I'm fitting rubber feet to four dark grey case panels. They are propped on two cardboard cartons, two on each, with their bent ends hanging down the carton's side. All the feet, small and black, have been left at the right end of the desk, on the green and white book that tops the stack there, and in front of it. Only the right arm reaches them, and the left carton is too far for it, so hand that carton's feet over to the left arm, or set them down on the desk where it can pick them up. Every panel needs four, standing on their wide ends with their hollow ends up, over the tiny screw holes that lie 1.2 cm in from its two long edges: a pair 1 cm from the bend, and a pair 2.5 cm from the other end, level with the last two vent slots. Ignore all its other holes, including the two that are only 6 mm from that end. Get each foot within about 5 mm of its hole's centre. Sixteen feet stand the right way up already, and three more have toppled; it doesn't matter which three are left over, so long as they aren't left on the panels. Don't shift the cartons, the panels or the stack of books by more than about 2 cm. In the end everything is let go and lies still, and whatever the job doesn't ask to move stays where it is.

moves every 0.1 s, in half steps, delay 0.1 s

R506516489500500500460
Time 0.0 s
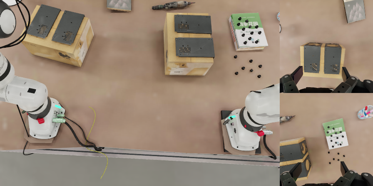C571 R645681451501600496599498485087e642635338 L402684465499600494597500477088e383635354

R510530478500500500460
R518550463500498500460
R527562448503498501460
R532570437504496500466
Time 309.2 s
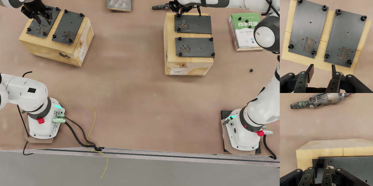C571 R556756453500600500600500497016e619650359 L387731420500600500600500497045e372633304

R504498498
R505498496
R505498496
R505498496
R503498497
R503498497
R502498495
R502498495
R502498495
R503498497
R503498497
R503498497
R503498497
R502498495
R502500495
R502500495
R503500497
hold
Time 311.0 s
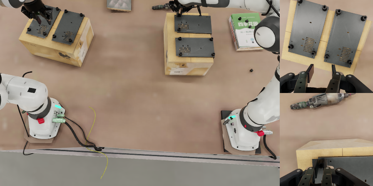C571 R556756453500600500600500497016e619649358 L387731420500600500600500497045e372633304

hold
hold
hold
R500500500500500500528
R500500500500500500528
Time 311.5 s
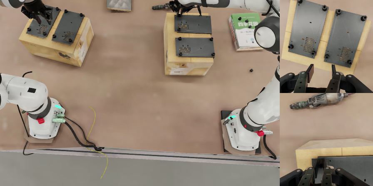C571 R557756453500600500600500497016e619649358 L387731420500600500600500497045e372633304

R500500500500500500527
R500500500500500500519
R500500500500500500510
hold
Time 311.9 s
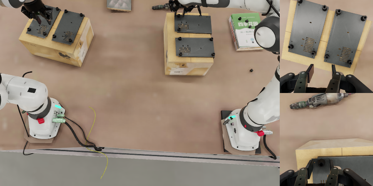C571 R557756453500600500600500497042e619649358 L387731420500600500600500497045e372633304

hold
hold
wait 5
R504482500500500500489
R509462500500500500489
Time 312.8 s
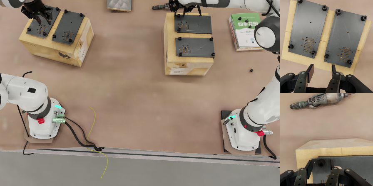C571 R557756453501600500600499497042e619649358 L387731420500600500600500497045e372633304

R531446501500500500492
R550436503
R572444504
R588456504
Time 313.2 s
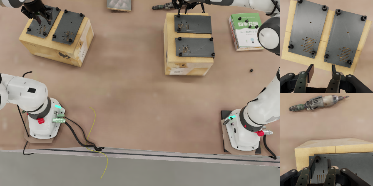C571 R561749453502600500600498496032e621647355 L387731420500600500600500497045e372633304

R590470500
R593482497498496505500
R592490495498496505500
R590494494498496505500
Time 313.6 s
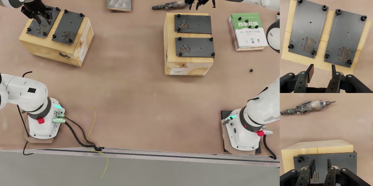C571 R576744454502600500600498495032e626643351 L387731420500600500600500497045e372633304

R589500497
R588502499500496504500
R587504502502496504500
R586508504503496505500
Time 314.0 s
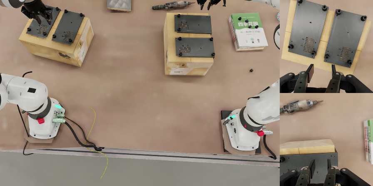C571 R591743454503600498600497495032e630640348 L387731420500600500600500497045e372633304

R585512507503496507500
R583516508505496506500
R584520510505496506500
R582522511505496506500
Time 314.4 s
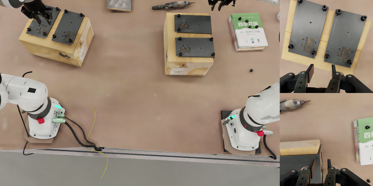C571 R606745454503600498600497495032e634639346 L387731420500600500600500497045e372633304

R580522511505496506500
R581524513504496505500
R581526513504496505500
R581528513506496504500
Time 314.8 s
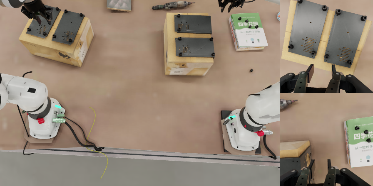C571 R620748454502600497600498495032e637638345 L387731420500600500600500497045e372633304

R582530515507496506500
R582530515507496506500
R580530516504496505500
R581530518504496505500
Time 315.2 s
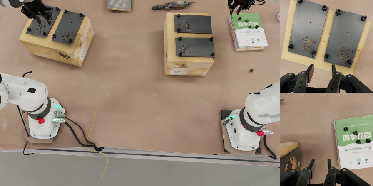C571 R634752454502600497600498495032e639638346 L387731420500600500600500497045e372633304

R583534521506496504500
R582538524506496504500
R582542526506496504500
R582544526504496505500
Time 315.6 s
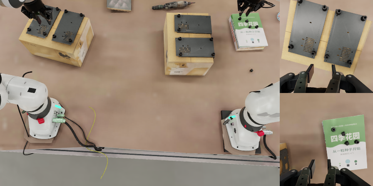C571 R647755453502600497600498495032e642639346 L387731420500600500600500497045e372633304

R583546528504496505500
R584548529506496504500
R583550532506496504500
R583552532505496502500
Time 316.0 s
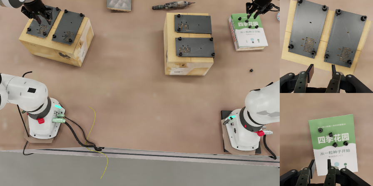C571 R660760453501600497600499495032e645640349 L387731420500600500600500497045e372633304

R581556533505496502500
R576558535505496502500
R566558538505496502500
R553552539505496502500
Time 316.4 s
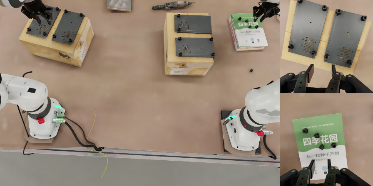C571 R673767452501600497600499495032e648642353 L387731420500600500600500497045e372633304

R543550540505496502500
R531546539505496502500
R527542538505496502500
R521536536505496502500
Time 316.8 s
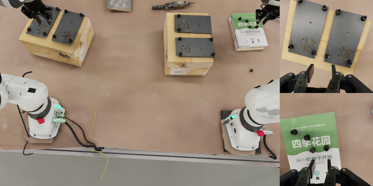C571 R678772453501600497600499496032e650645356 L387731420500600500600500497045e372633304

R517534536505496502500
R514532535505496502500
R513532534507496501500
R511530534507498501500
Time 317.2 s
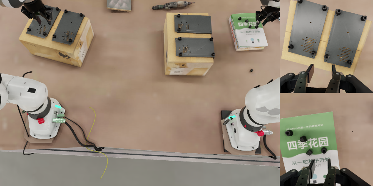C571 R680776453501600497600499496032e651647358 L387731420500600500600500497045e372633304

R511528533505498502500
R510526531505498502500
R508522532505496502500
R508518532505496502500
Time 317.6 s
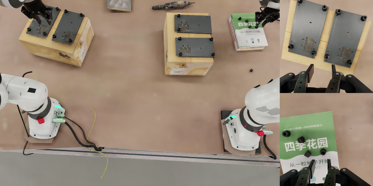C571 R680778453501600497600499496032e652647360 L387731420500600500600500497045e372633304

R508516532505496502500
R508514532507498501500
R508514532508498503500
R507514530505498502500
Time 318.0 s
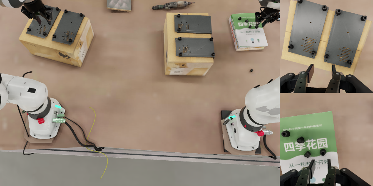C571 R681778454501600497600499496032e652648360 L387731420500600500600500497045e372633304

R505512526
R502510519
R500506513
R496502506
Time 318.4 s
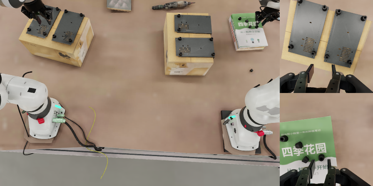C571 R682780457501600499600499497032e652649362 L387731420500600500600500497045e372633304

hold
R498496496
R498496496
R499496494
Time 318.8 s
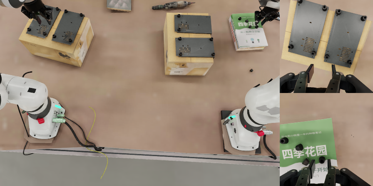C571 R682781458500600499600500497032e653650363 L387731420500600500600500497045e372633304

R499496494
R497496495
R497496495
R497496495
R497496495
R497496495
R497496495
R499496494
R499498494
R499500494
R500500496
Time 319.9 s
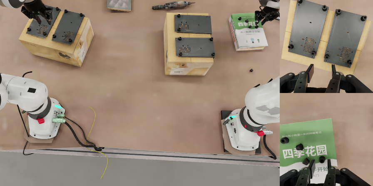C571 R682780458500600500600500497032e653650363 L387731420500600500600500497045e372633304

hold
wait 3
R500510500
R500518500
R500524500
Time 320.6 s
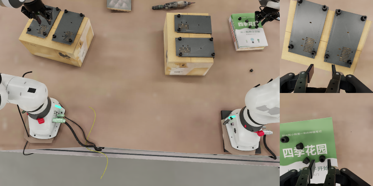C571 R681780457500600499600500497032e653650362 L387731420500600500600500497045e372633304

R502526504
R503530507
R503532512
R504532514
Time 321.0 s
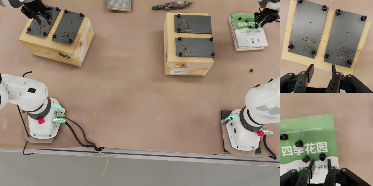C571 R681782455500600498600500497032e653650362 L387731420500600500600500497045e372633304

R504532514
R505528515
R503526516
R503522516
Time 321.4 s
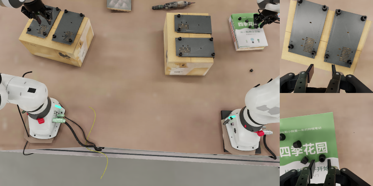C571 R681784455500600498600500497032e653651363 L387731420500600500600500497045e372633304

R503518516
R503516516
R503516516
R502514514
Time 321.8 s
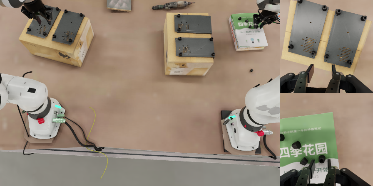C571 R681785456500600498600500497032e653651364 L387731420500600500600500497045e372633304

R502510510
R502506510
R502500508
R503498505
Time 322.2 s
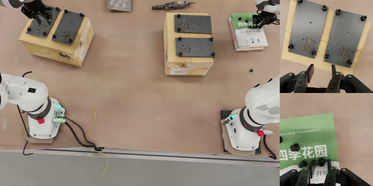C571 R681787456500600499600500497032e653652365 L387731420500600500600500497045e372633304

R502496504
hold
hold
R498500496
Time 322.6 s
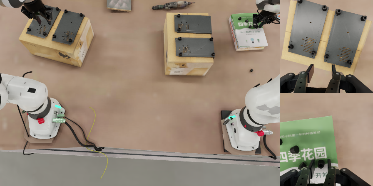C571 R682787458501600500600499497032e653652365 L387731420500600500600500497045e372633304

R498500496
R498500496
R498500496
R498500496
R498500496
R498500496
R498500496
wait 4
R500498500500500500468
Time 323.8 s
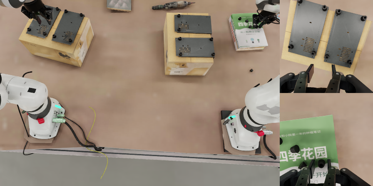C571 R681787457500600499600500497032e653652365 L387731420500600500600500497045e372633304

R500498500502500499468
R500498500502500499470
R500498500502500499480
R500498500502500499484
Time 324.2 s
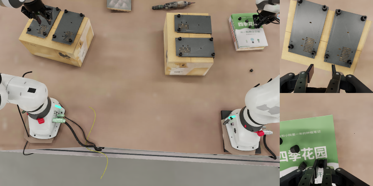C571 R681787457500600499600500497016e653652365 L387731420500600500600500497045e372633304

R500498500502500499484
R500498500502500499484
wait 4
R497480497
R491462495
R475440494
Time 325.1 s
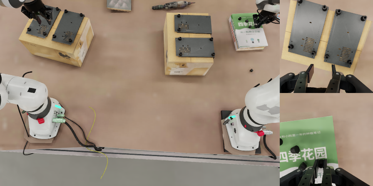C571 R682786458501600500600499497016e653652365 L387731420500600500600500497045e372633304

R458424491
R428412483
R406404477
R388406472494504501490
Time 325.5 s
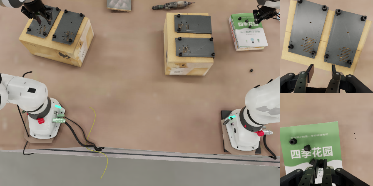C571 R676776459500600502600500499016e651648360 L387731420500600500600500497045e372633304

R381412471493504499490
R394426470495504498490
R407438470494504496490
R423450472494506496490
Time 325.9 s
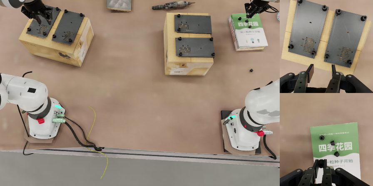C571 R657763458498600502600502500015e645642352 L387731420500600500600500497045e372633304

R428454474493506494490
R429454475495506494490
R430456477495506494490
R426454477495506494490
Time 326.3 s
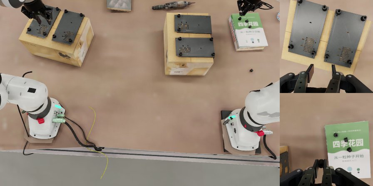C571 R644757457498600502600502500015e642639348 L387731420500600500600500497045e372633304

R426454477495506494490
R426456479495506494490
R425460482495506494490
R424464482495506494490
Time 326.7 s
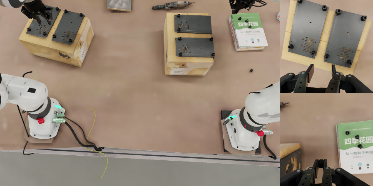C571 R631751455498600502600502500015e639638344 L387731420500600500600500497045e372633304

R425466486495506494490
R424476489495506494490
R421482490495506494490
R421490492495506494490
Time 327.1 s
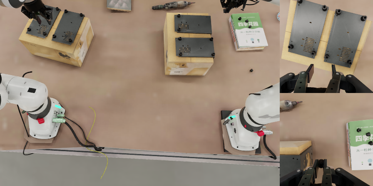C571 R617747453497600502600503499015e637637341 L387731420500600500600500497045e372633304

R427504494497506493490
R437514498497506493490
R453520502497506493490
R466530507497506493490
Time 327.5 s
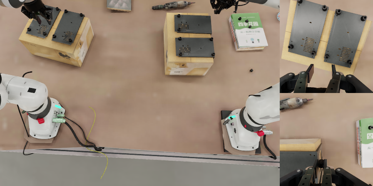C571 R605747450497600501600503500015e635637341 L387731420500600500600500497045e372633304

R477534513497506495490
R483536516499506494490
R489532518499506494490
R492528517499506494490
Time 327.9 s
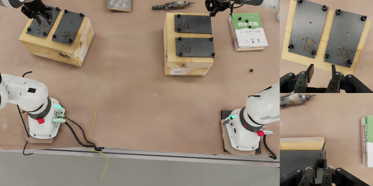C571 R600750449498600500600502499015e634638343 L387731420500600500600500497045e372633304

R495526518500504496490
R497524517500504496490
R498522519500504496490
R499522516500504496490
